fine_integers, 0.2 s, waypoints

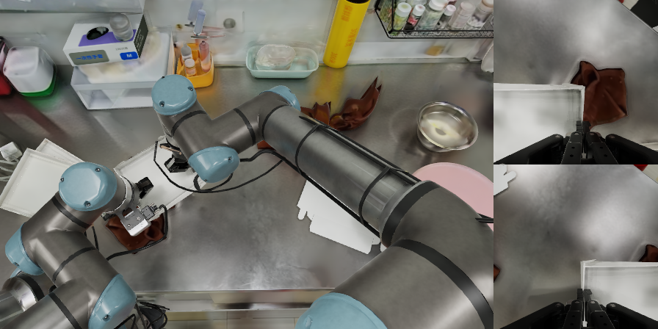R 407 192 139, 5 2 -100, -68 73 -2, 4. L 302 319 135, 28 8 -96, -66 74 -13, 3. Camera 15 33 942, 45 3 -89, 9 -100 1
40704,19230,13936,-11374,28673,-66,376,30195,31853,13542,-10455,26481,-370,316

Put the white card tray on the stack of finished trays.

40111,29303,13924,-11814,28023,-98,8,29036,41407,13325,-10894,25923,-318,0
